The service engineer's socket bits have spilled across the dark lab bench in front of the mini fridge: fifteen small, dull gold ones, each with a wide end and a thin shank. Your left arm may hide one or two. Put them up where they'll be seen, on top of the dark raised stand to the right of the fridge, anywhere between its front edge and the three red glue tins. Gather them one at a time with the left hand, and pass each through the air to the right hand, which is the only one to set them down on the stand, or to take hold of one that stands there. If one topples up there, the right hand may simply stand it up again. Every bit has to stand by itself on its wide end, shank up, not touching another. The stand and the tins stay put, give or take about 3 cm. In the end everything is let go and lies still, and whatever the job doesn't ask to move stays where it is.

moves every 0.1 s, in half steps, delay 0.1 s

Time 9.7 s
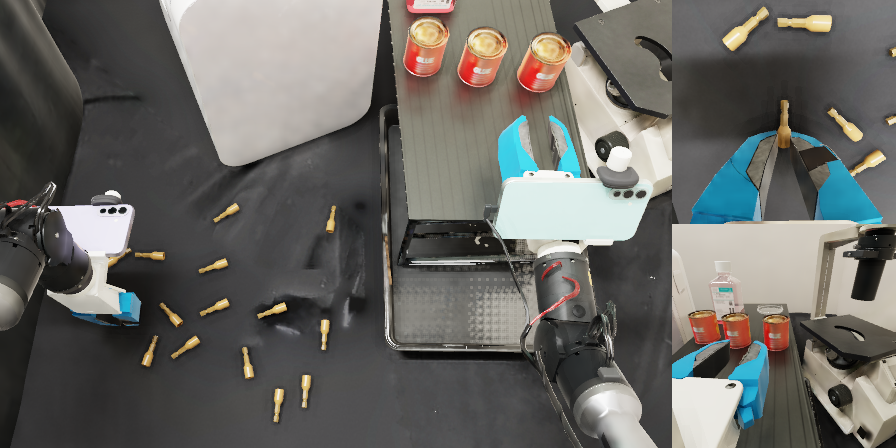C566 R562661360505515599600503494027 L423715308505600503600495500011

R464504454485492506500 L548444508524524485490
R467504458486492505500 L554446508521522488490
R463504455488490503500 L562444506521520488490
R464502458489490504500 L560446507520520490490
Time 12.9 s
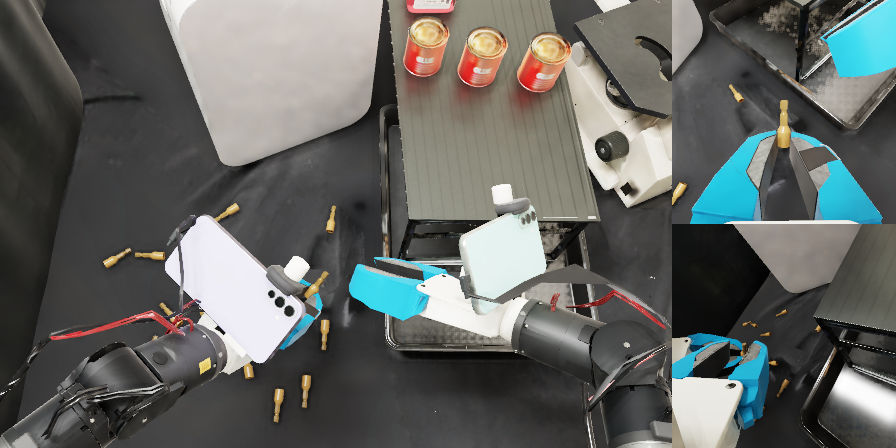C566 R508673315428551547569557544027 L491688310550572548571497430011

R484496488494494515500 L529456519522508491490
R487496490496496509500 L523454517519506491490
R490496493498496506500 L519454514514504491490
R490496493498496506500 L518456513512504491490
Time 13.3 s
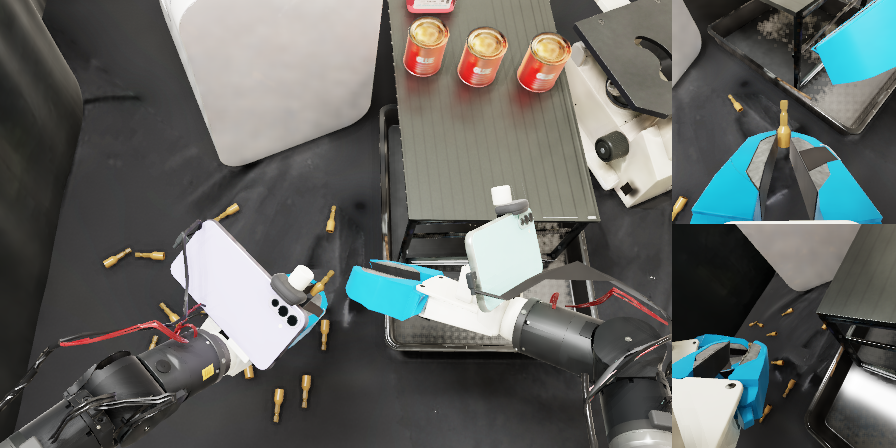C566 R507674315425548545566562544027 L492688311552569551569501428011

R492496491496496505500 L516456512512502491490
R492496491496498505500 L516456512512502491490
R493496492 L513460512509500492490
R495498496 L511468508506500495490
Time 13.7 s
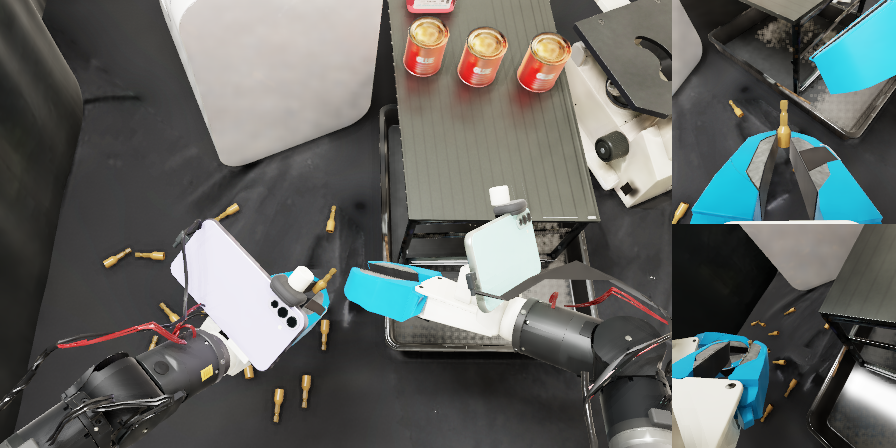C566 R506673314424548544565562544027 L493686311554567552569501427011

R497498498 L506480505
L503490502
hold
hold
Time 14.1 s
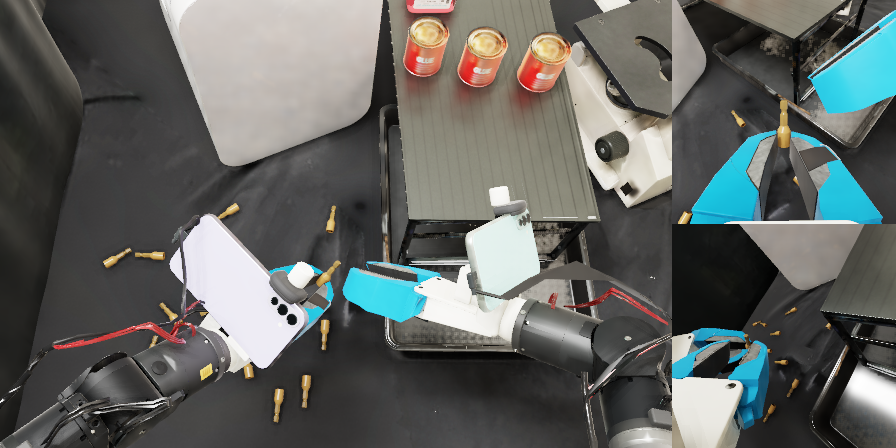C566 R506673314424547544564563543027 L494683312555564553569502427011

hold
hold
hold
R488504506
R477508511
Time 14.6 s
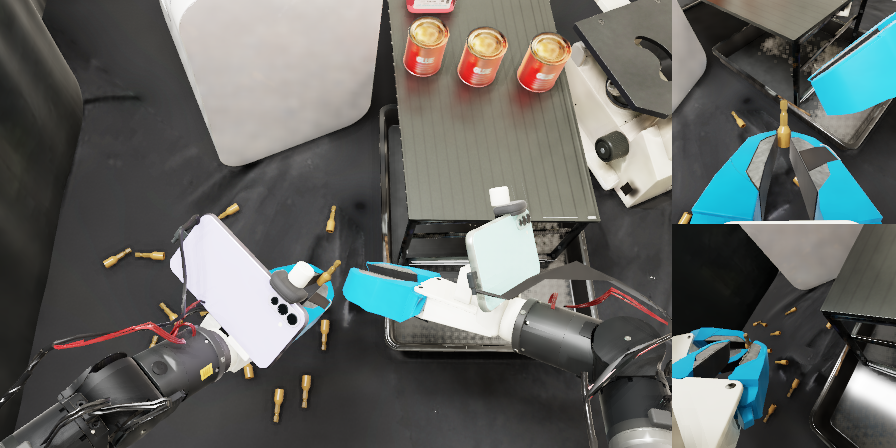C566 R506673314423547544564564543027 L494683312555564554569502427011

R473512517
R479512522
R489510519
R493510517
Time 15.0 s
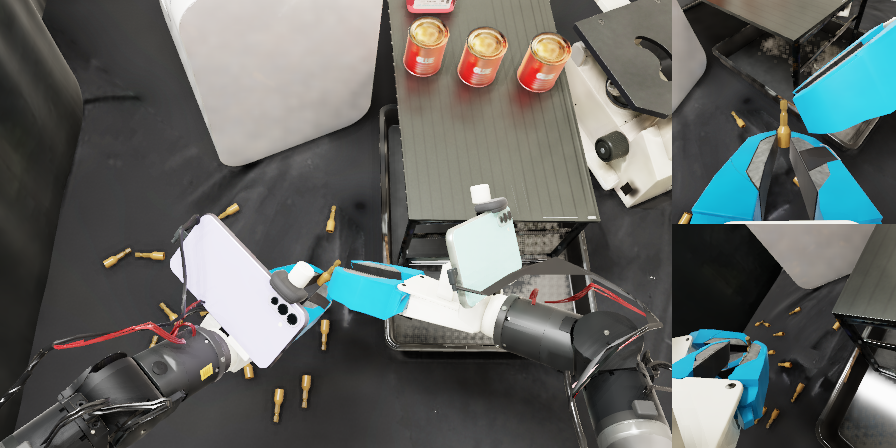C566 R501674315423547543563564544027 L494683312555564554569502427011

R493510517
R491512516
R491512516
R491512516
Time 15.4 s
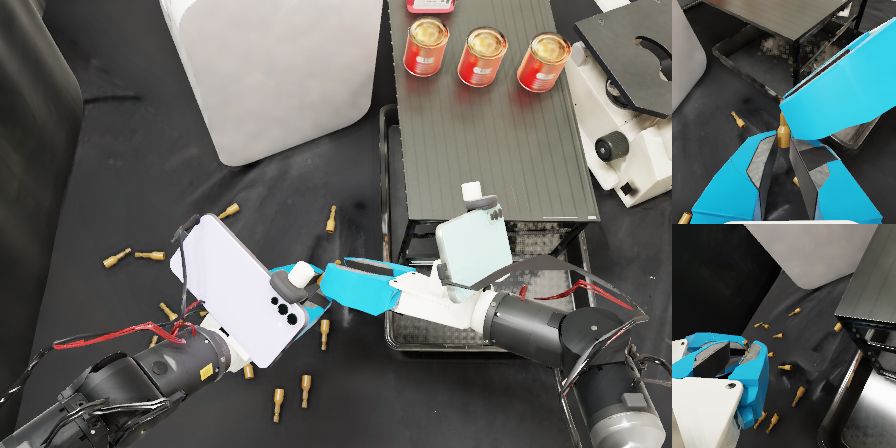C566 R499675316423547543563565543027 L494683312555564554569502427011

R496508515503500500472
R502506511503500500472
R504504508502500497487
R500500503501500498495
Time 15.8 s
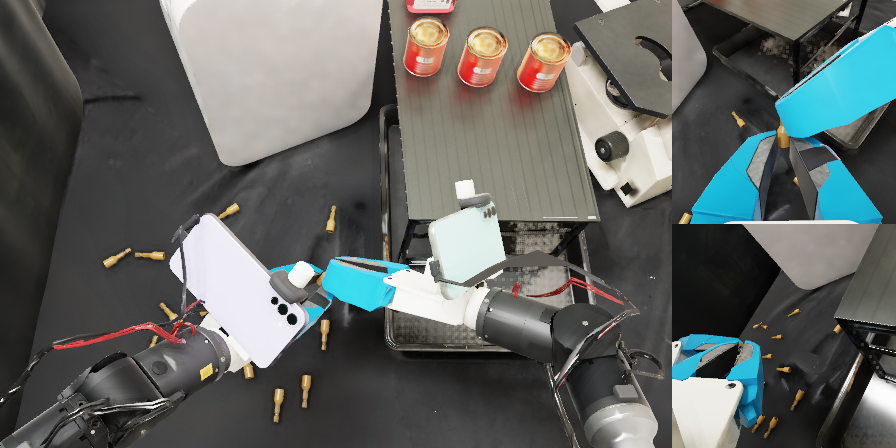C566 R498677317423547543563564543005 L494683312555564554569502427011

R500500503501500498495
R502500504501500498495
R502500504
R502500504
R502500504
R502500504
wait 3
L500502500500500500516
L500502500500500500516
L500502500500500500512
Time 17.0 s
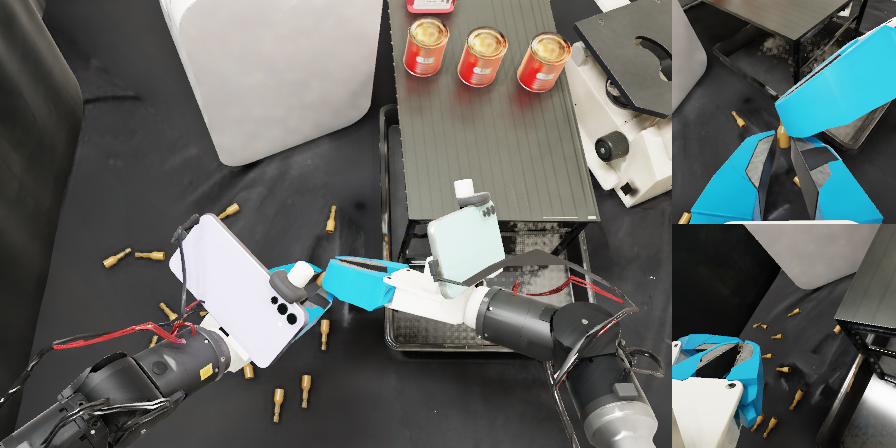C566 R498677317423547543563564544005 L494683312555564554569502428019

hold
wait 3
R508492499 L490490490500500500507
R517484497 L480478480500500500507
R531474508505506494495 L475478477493496500500
